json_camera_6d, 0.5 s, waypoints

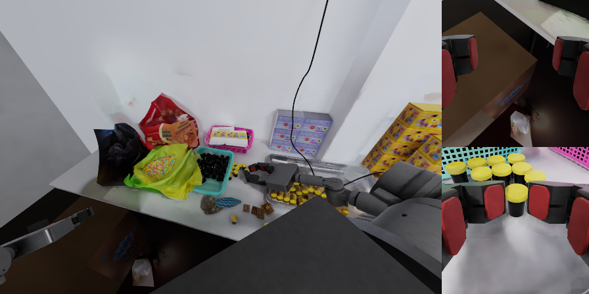R 168 154 956, -68 0 74, 64 -49 59, 10. L -656 319 661, -34 13 93, 88 -30 36, 106. Base. Head -27 38. Camera 756, -2 -78 -63
{"right": {"position": [0.168, 0.154, 0.956], "rotation": [-0.363, -0.869, -0.336, 0.639, -0.494, 0.589], "gripper": 0.010}, "left": {"position": [-0.656, 0.319, 0.661], "rotation": [-0.323, -0.946, 0.017, 0.884, -0.295, 0.363], "gripper": 0.106}, "base": [0.000, 0.000, 0.000], "head": [-0.472, 0.664]}

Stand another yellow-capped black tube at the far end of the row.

{"right": {"position": [0.184, 0.144, 0.922], "rotation": [-0.364, -0.870, -0.332, 0.635, -0.493, 0.595], "gripper": 0.003}, "left": {"position": [-0.656, 0.319, 0.661], "rotation": [-0.324, -0.946, 0.018, 0.883, -0.295, 0.364], "gripper": 0.106}, "base": [0.000, 0.000, 0.001], "head": [-0.470, 0.662]}
